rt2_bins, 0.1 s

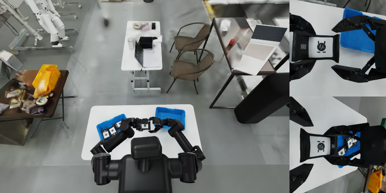R 437 -25 191, 14 73 -67, 98 0 20, 96. L 439 29 187, 20 -34 -92, -98 -1 -20, 62. Camera -114 -18 1574, 54 1 -84, -1 -100 -2

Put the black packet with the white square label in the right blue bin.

0 127 130 127 128 128 128 116 128 128 128 128 128 128 150
